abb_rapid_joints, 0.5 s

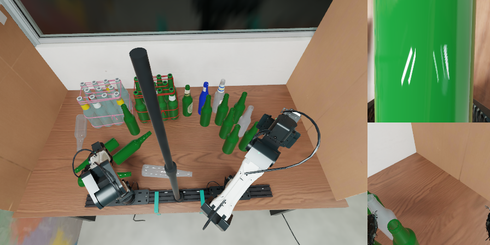R joints -45 43 73 -53 -2 0, 168 -410 405, 67 -64 -38, -69 -72 0, 91. L joints 32 72 27 -41 -22 -60, 106 398 33, -15 36 -92, 99 9 -13, 66. Camera -200 -23 1008, 55 -1 -84, -4 -100 -1
T_ROB_R: MoveAbsJ [-44.5,43.1,72.7,-52.8,-2.1,0.4], vmax, fine, tool0;
T_ROB_R: g_MoveTo 91.2;
T_ROB_L: MoveAbsJ [32.2,72.1,26.8,-41.3,-22.2,-60.2], vmax, fine, tool0;
T_ROB_L: g_MoveTo 65.7;

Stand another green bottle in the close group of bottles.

T_ROB_R: g_MoveTo 90.8;
T_ROB_L: MoveAbsJ [26.1,66.2,37.9,-58.1,-22.6,-66.7], vmax, fine, tool0;
T_ROB_L: g_MoveTo 24.8;
